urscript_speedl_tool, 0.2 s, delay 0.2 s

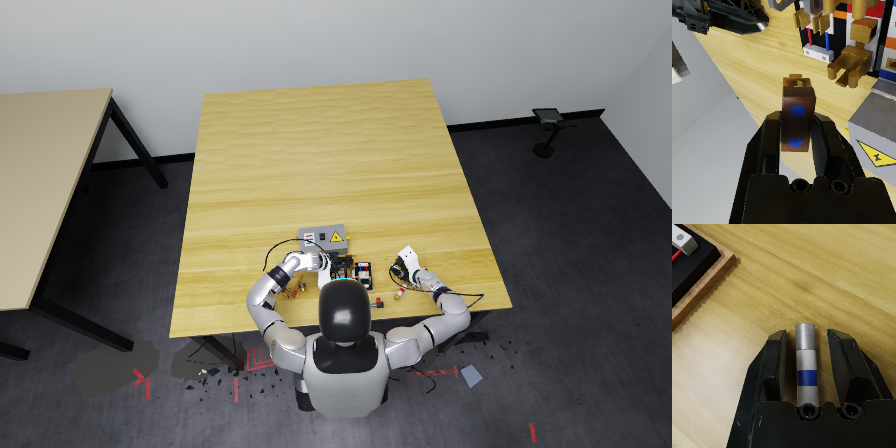R 200 1171 550, -49 64 60, 78 1 63, 27. L 29 1062 521, 69 64 35, -72 64 25, 19. Camera 1181, -1 85 53, 100 1 0

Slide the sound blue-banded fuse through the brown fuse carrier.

speedl(in_tool([-0.001, 0.004, -0.001, -0.01, 0.03, 0.03]), a=5) # right
rq_move(255) # right
speedl(in_tool([0.000, 0.000, 0.000, 0.00, 0.00, 0.00]), a=5) # left
rq_move(236) # left
